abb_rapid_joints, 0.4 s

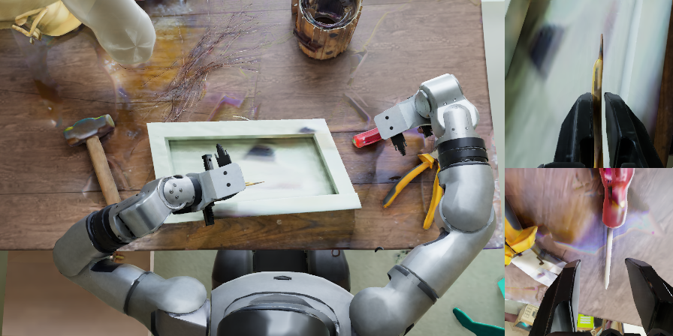R joints -83 -58 81 45 -1 -16 76, 338 -267 58, 2 -15 -99, 93 37 -4, 34. L joints -48 76 -21 -44 -72 72 -27, 200 80 103, 13 -55 -82, -97 -26 2, 8. Camera 145 -1 858, 12 6 -99, 2 -100 -6
T_ROB_R: MoveAbsJ [-82.5,-57.9,81.0,45.3,-1.0,-16.4,75.7], vmax, fine, tool0;
T_ROB_R: g_MoveTo 34.1;
T_ROB_L: MoveAbsJ [-48.2,75.7,-20.9,-43.7,-72.3,71.5,-27.2], vmax, fine, tool0;
T_ROB_L: g_MoveTo 8.0;

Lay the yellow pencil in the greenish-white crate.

T_ROB_R: MoveAbsJ [-83.8,-58.1,81.0,44.8,-2.4,-16.2,74.7], vmax, fine, tool0;
T_ROB_R: g_MoveTo 33.7;
T_ROB_L: MoveAbsJ [-49.3,74.6,-23.2,-42.2,-70.0,69.8,-28.3], vmax, fine, tool0;
T_ROB_L: g_MoveTo 0.0;
